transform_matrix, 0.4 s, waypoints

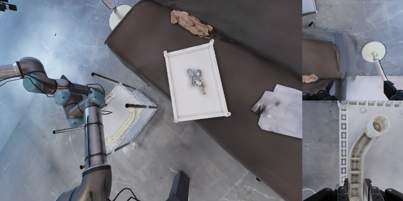R 145 217 71, 0 -8 -100, 2 -100 8, 31. L 372 637 522, 47 0 -88, -2 100 -1, 88. Camera 515 -282 875, -15 28 -95, 62 -72 -31
right matrix: 1.000 0.015 0.003 0.145 0.015 -0.996 -0.082 0.217 0.001 0.082 -0.997 0.071; gripper: 0.031
left matrix: -0.882 -0.020 0.472 0.372 -0.022 1.000 0.000 0.637 -0.472 -0.010 -0.882 0.522; gripper: 0.088

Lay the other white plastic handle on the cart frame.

right matrix: 1.000 0.014 0.003 0.145 0.014 -0.997 -0.080 0.219 0.002 0.080 -0.997 0.062; gripper: 0.000
